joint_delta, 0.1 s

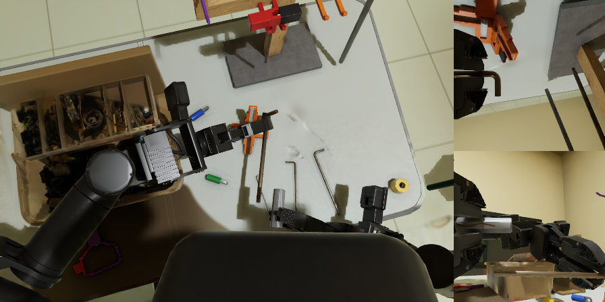R joints 16 -68 64 -119 -109 -15 57, 165 -79 123, 53 81 24, 11 21 -97, 21. L joints -26 34 -50 -103 110 35 18, 361 -103 59, 19 -86 -47, -16 -50 85, 9. Camera 156 24 780, 23 -5 -97, -23 -97 0

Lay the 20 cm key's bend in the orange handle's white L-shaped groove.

R500500500500500500500479 L500506492487495502533491
